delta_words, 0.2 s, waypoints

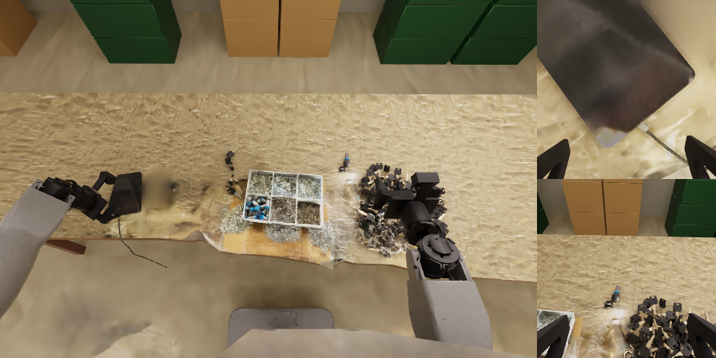R 319 592 293, 2 35 94, 100 -2 -2, 89. L -533 826 315, 10 98 17, 85 0 -52, 89. Base. Head 0 63. Camera 884, 0 89 45, 100 0 0

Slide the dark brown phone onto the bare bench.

R right 0 tipaway 0 L left 1 down 8 near 3 tipnear 1 cw 1 B500500500
